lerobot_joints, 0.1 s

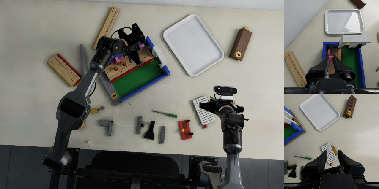R joints -4 73 -47 2 46 -4, 284 -317 162, 42 0 -91, -2 -100 -1, 37. L joints -22 135 -121 -22 58 41, 498 17 126, 28 -43 -86, -83 -56 1, 16. Camera 127 -26 1315, 14 1 -99, 7 -100 0
{"right_j1.pos": -4.2, "right_j2.pos": 73.5, "right_j3.pos": -47.2, "right_j4.pos": 2.3, "right_j5.pos": 45.9, "right_j6.pos": -4.1, "right_grip.pos": 37, "left_j1.pos": -22.2, "left_j2.pos": 134.8, "left_j3.pos": -121.3, "left_j4.pos": -22.1, "left_j5.pos": 58.4, "left_j6.pos": 40.6, "left_grip.pos": 16}

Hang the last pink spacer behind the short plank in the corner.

{"right_j1.pos": -4.3, "right_j2.pos": 73.6, "right_j3.pos": -46.6, "right_j4.pos": 1.9, "right_j5.pos": 46.3, "right_j6.pos": -4.0, "right_grip.pos": 38, "left_j1.pos": -21.9, "left_j2.pos": 135.3, "left_j3.pos": -121.5, "left_j4.pos": -22.1, "left_j5.pos": 57.9, "left_j6.pos": 40.7, "left_grip.pos": 0}
